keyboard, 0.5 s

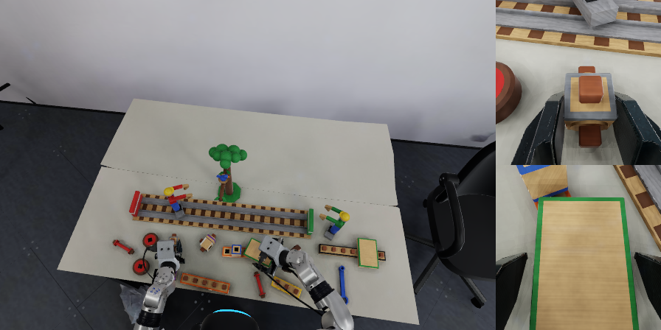R 59 1047 253, -65 69 32, 45 1 90, 81. L -238 1054 288, -4 50 86, 100 -1 6, 31. Camera 1073, 1 87 49, 100 -1 0

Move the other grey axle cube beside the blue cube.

R> x4 L> x31
